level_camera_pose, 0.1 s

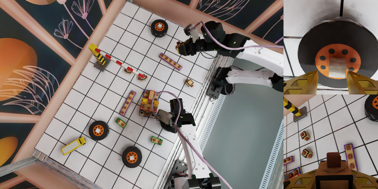R 197 725 379, -71 66 25, 61 40 68, 31. L 165 859 0, 1 100 -4, 46 3 89, 31. Camera 924, 0 98 18, 100 0 0
R549681345429566525561540568031 L541715250501600496546503589031

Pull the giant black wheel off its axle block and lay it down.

R534671330410543503537574557018 L546704241505600502546496589032
